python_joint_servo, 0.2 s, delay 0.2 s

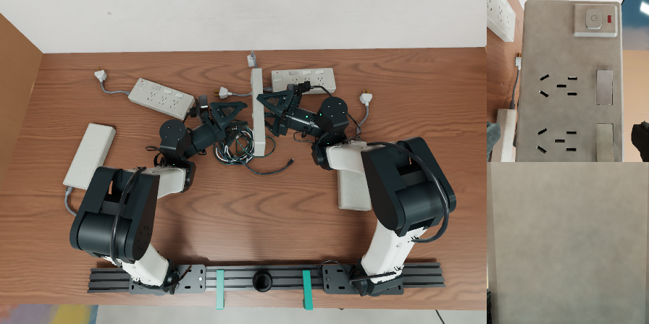R joints 16 118 54 66 -53 92, 425 0 187, 39 92 -1, -1 0 -100, 86. L joints -11 108 39 68 47 -91, 404 57 184, 54 -84 -2, 3 -1 100, 92. Camera 75 31 788, 32 3 -95, 0 -100 -3
right.servo_j([0.280, 2.067, 0.936, 1.145, -0.921, 1.598])
right.gripper.move(0.086)
left.servo_j([-0.187, 1.885, 0.677, 1.183, 0.824, -1.584])
left.gripper.move(0.092)

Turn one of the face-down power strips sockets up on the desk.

right.servo_j([0.280, 2.067, 0.936, 1.145, -0.921, 1.600])
right.gripper.move(0.074)
left.servo_j([-0.187, 1.869, 0.680, 1.161, 0.824, -1.584])
